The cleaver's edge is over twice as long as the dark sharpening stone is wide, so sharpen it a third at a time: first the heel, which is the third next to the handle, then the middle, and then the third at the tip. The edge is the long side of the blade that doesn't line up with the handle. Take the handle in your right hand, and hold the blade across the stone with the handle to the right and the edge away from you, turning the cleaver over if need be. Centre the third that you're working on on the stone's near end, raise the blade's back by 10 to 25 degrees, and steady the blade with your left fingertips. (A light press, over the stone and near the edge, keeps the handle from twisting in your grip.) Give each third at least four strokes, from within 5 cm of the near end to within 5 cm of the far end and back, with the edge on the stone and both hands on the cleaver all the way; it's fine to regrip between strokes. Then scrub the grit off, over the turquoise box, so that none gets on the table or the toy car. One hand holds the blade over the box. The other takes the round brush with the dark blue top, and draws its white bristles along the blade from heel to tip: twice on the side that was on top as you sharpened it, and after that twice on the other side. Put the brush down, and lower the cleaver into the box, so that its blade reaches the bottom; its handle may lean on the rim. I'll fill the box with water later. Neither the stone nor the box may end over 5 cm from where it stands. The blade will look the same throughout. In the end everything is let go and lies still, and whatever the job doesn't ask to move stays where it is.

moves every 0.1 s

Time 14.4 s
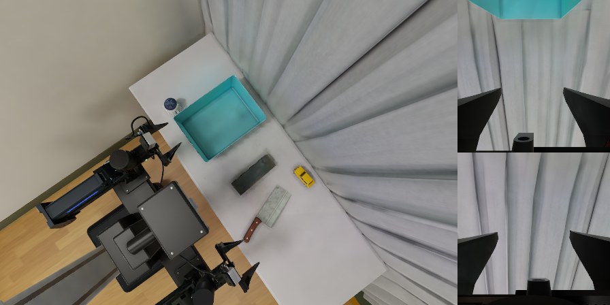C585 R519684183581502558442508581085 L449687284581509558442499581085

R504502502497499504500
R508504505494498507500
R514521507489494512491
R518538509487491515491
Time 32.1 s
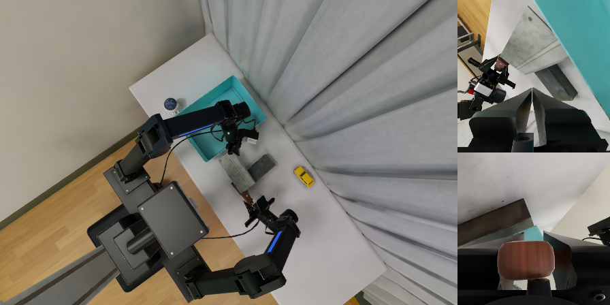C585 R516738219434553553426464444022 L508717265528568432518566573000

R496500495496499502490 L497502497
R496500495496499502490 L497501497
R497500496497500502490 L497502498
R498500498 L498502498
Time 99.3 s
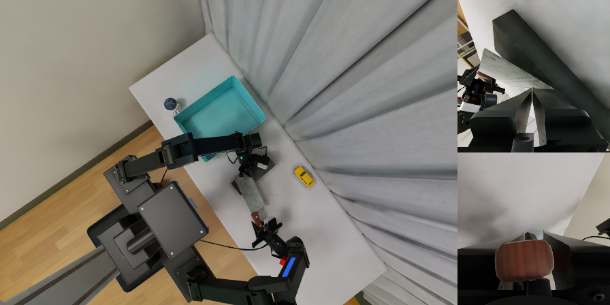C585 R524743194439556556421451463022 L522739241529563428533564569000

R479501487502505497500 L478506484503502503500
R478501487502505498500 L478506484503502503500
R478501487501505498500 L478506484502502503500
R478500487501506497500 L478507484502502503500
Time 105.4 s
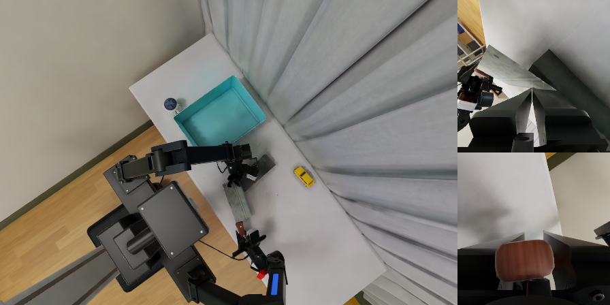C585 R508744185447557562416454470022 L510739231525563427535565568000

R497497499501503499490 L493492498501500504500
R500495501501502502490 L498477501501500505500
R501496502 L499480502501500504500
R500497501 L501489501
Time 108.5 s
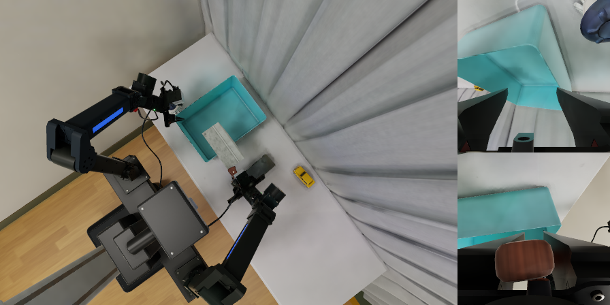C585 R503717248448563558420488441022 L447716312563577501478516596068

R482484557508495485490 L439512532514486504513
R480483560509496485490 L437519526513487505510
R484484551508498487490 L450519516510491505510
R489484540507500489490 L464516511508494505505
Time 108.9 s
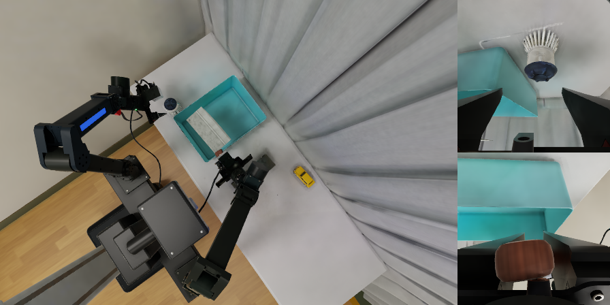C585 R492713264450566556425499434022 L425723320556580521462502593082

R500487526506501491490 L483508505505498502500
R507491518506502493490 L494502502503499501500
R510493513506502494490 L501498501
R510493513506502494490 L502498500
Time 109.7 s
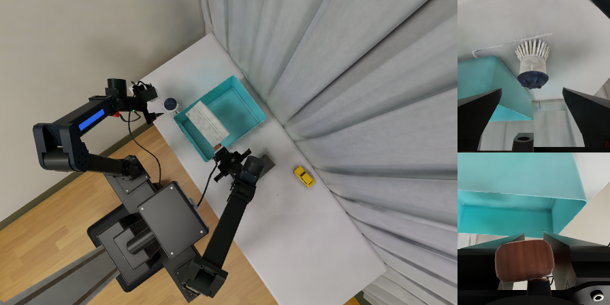C585 R492711269455566559424506435022 L422725321554580525461498592083

R503497504
R501498501
hold
hold
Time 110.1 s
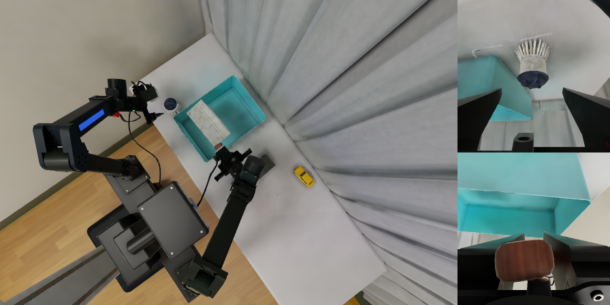C585 R493711269456567560424507436022 L422725321554580525461498592083

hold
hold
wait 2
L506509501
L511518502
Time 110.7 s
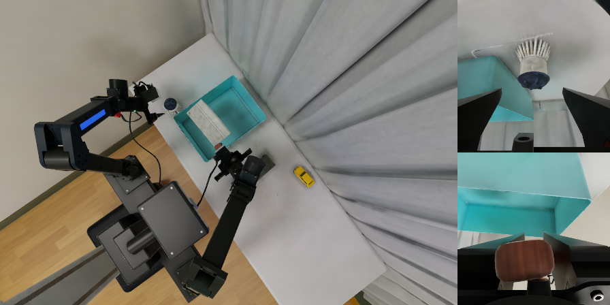C585 R493710269456566560424508436022 L424727321555580524461498592083

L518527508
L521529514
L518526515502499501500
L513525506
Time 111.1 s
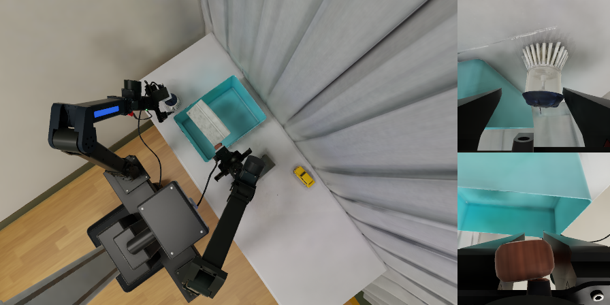C585 R493710269456566560424508436022 L431736326555579526462497592083

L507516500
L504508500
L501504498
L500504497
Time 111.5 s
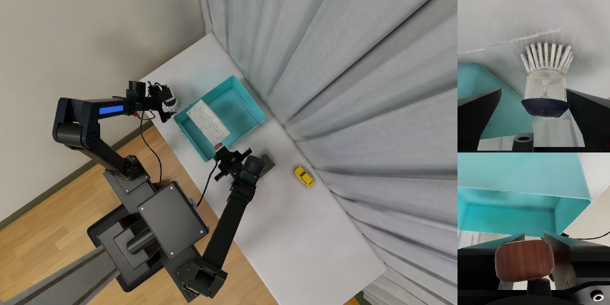C585 R493710269456566560424508436022 L433738326555579527461496592083

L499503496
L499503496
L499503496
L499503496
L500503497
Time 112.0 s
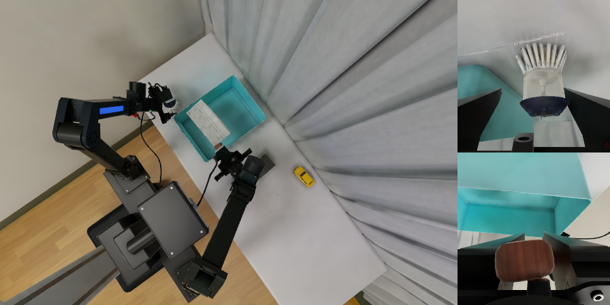C585 R493710269456566560424508436022 L433739325555580525461498592083

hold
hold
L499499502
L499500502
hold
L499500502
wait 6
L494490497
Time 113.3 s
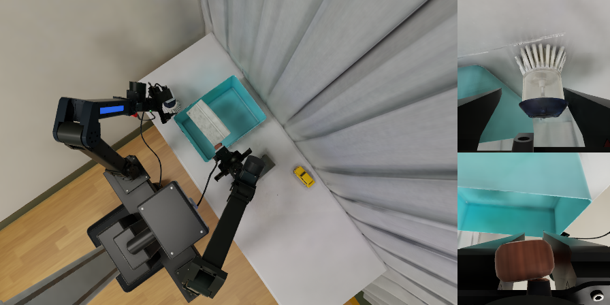C585 R493710269456566560424508436022 L432739325554580525461497592083

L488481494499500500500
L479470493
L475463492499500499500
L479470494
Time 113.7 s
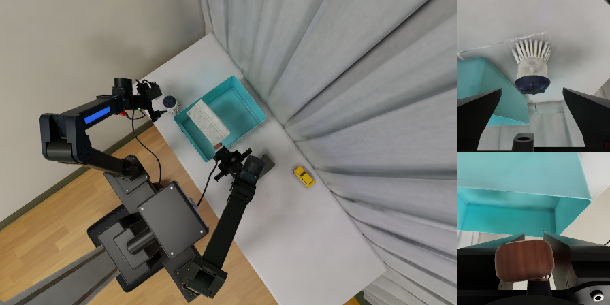C585 R493710269456566560424508436022 L424727325553580528459495591083

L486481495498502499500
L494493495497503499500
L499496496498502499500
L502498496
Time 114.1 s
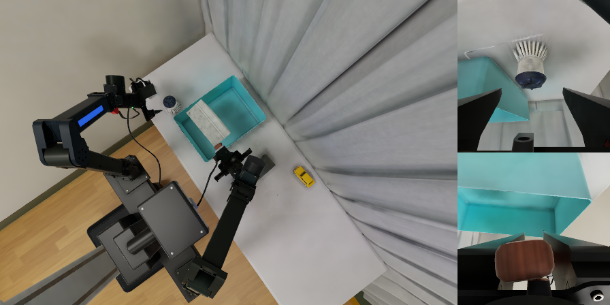C585 R493710269456566560424508436022 L421725324553581526461497592083

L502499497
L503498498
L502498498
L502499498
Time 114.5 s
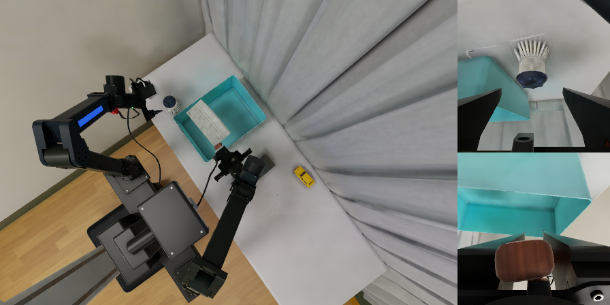C585 R493710269456566560424508436022 L421724324554580525461497592083

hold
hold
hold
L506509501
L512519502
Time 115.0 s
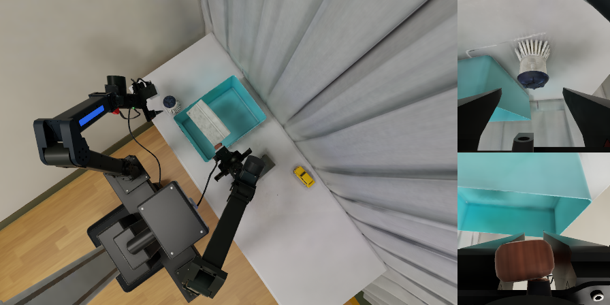C585 R493710269456566560424508436022 L423726324555580524461498592083

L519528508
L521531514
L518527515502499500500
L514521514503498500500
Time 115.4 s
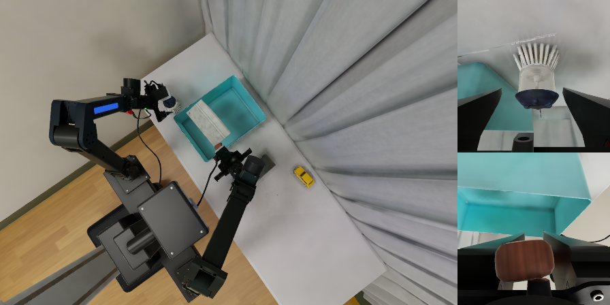C585 R493710269456566560424508436022 L430737326556580523462499593083

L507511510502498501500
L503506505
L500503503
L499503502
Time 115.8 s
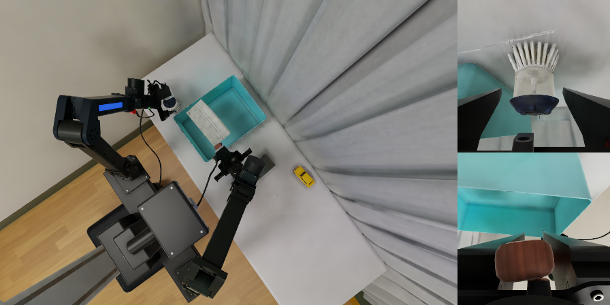C585 R493710269456566560424508436022 L432739328556579524462498592083

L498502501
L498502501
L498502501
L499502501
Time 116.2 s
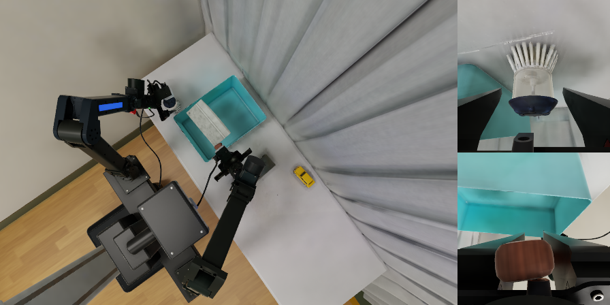C585 R493710269456566560424508436022 L432739328555580525461498592083

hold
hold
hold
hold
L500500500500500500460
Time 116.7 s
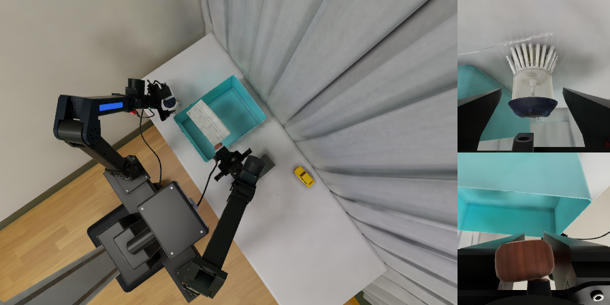C585 R493710269456566560424508436022 L432739328554580525461498592077

L500500500500500500460
L500500500499500500460
L499500500500500500460
L499500500500500500460
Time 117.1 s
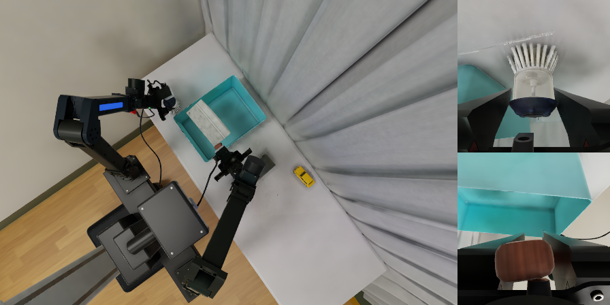C585 R493710269456566560424508436022 L432739328555580525461498592055

L499500500500500500460
L500487501
L500475501
L510458504502501499490
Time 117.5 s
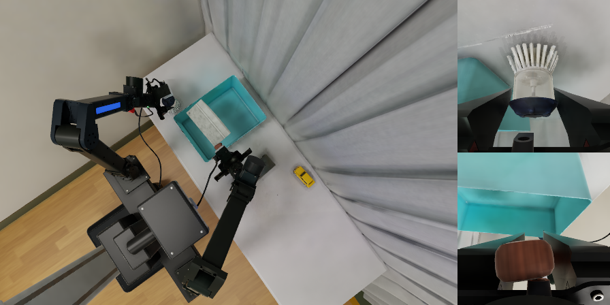C585 R493710269456566560424508436022 L432733329554580525461497592055

L519449504503501499490
L535446505504502498490
L544447507506501498490
L553452508506501497490
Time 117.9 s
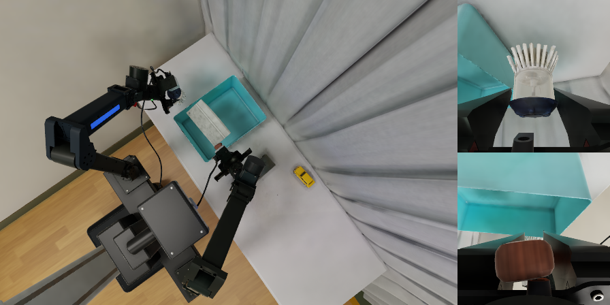C585 R493710269456566560424508436022 L446714331556577529464491593056

L555455510506501497490
L557456508507501496490
L559456505507501494490
L559456497507501493490
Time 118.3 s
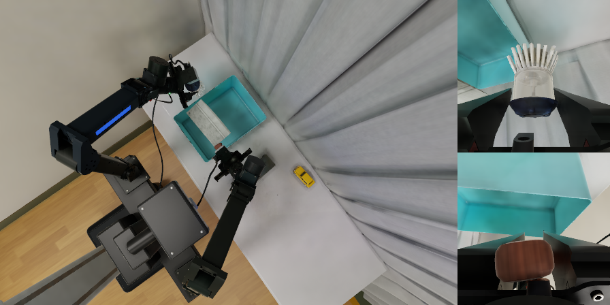C585 R493710269456566560424508436022 L468698333561572534467484593056

L558454490507502492490
L550456475507504492490
L543457464506505492490
L529464450505507494490
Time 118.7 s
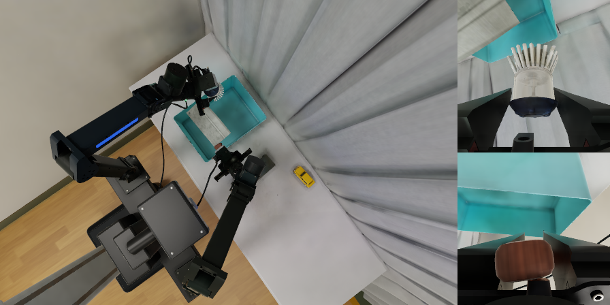C585 R493710269456566560424508436022 L486684321569564534473480594056

L519471442504509496490
L509481435503510499490
L505488434503510500490
L501498437503510502490
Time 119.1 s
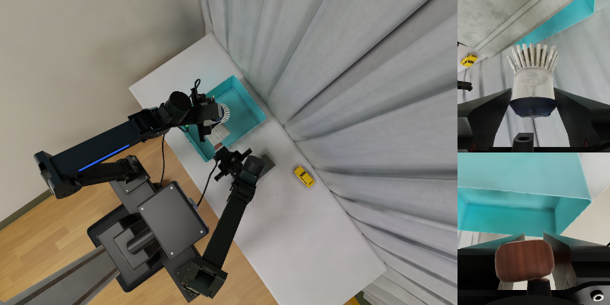C585 R493710269456566560424508436022 L490678296574563525487477596056

L499505442502509503490
L500504465502505502490
L504498486
L504495500
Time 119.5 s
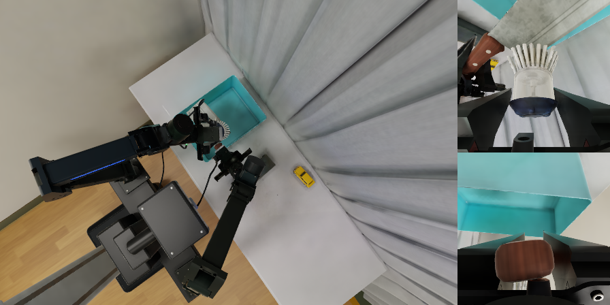C585 R493710269456566560424508436022 L490681283572566521495475597056

L503494501
L503493501501500497490
L503493501501500497490
L503493501501500497490
L503493501501500497490
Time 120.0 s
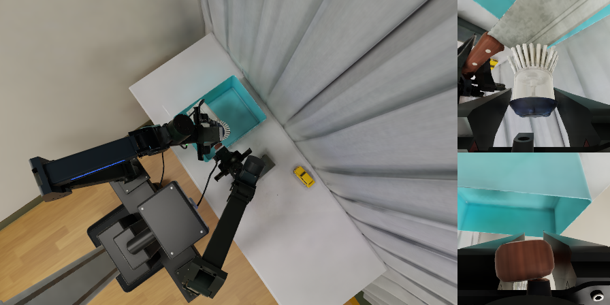C585 R493710269456566560424508436022 L490681283573565521494475597056

L503494501
L502496501
L501498500
L501498500
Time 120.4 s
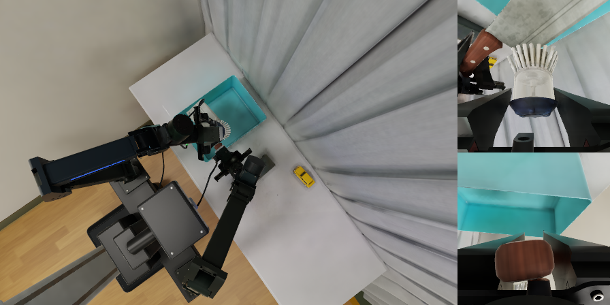C585 R493710269456566560424508436022 L490680283574564522494474596056

hold
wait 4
L502507502499500501490
L503514504
L504518506498500502490
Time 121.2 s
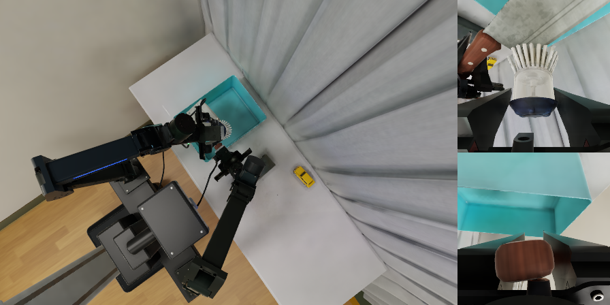C585 R493710269456566560424508436022 L491682284573565521494475597056

L503520506497500503490
L503520505497501503490
L502518504497501502490
L498507505498499499490
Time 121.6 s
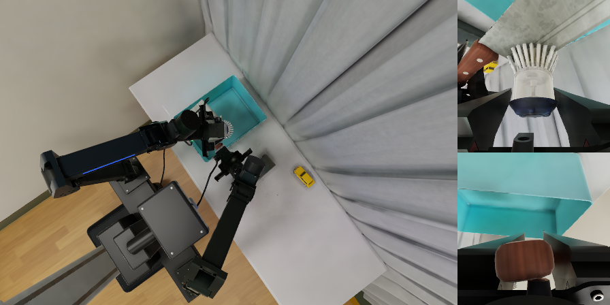C585 R494711269457567560423508436022 L493687286573566518495479598056

R498499500 L492500508500496498490
R497498500 L482501518498489497490
R498499500 L475504526496484496490
L471507530495480496490
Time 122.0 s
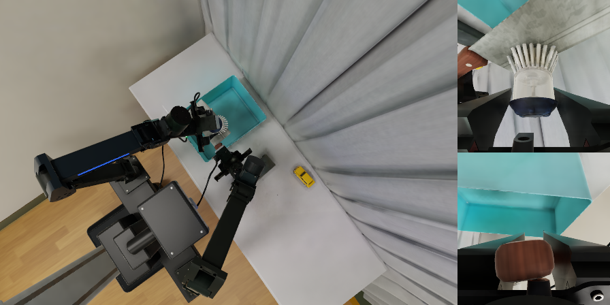C585 R493710269456567560424508436022 L486687293573563526481483597056

L471507532495479496490
L471508531494480496490
L470508532494480496490
L469508531494480496490
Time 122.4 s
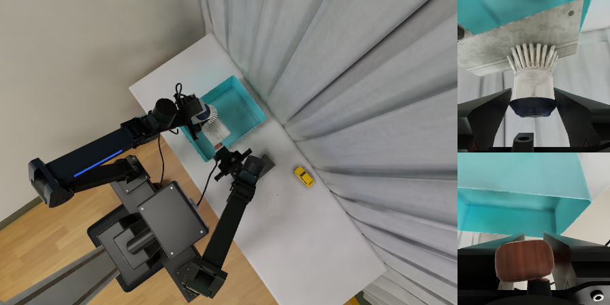C585 R493710269456567560424508436022 L476688304570560539456492590056

L469508530494479497490
L472500524494482499490
L474491518494486500490
L485483503496494501490
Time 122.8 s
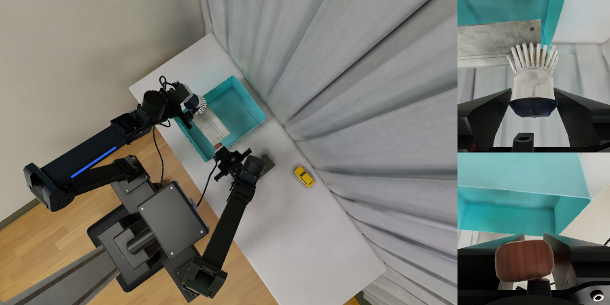C585 R493710269455566560424508435022 L466686313562561549439499579056

L496478492499501502490
L511492480501510505490
L521506474502516508490
L526509470503520509490
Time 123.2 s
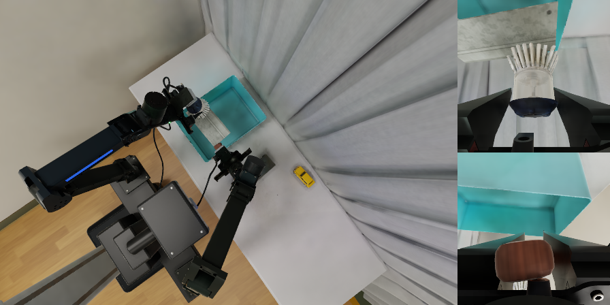C585 R493710269455566560424508435022 L472682306565563541450496586056

L526504469505520507490
L527499469506521506490
L528499469506521506490
L527500468506521507490
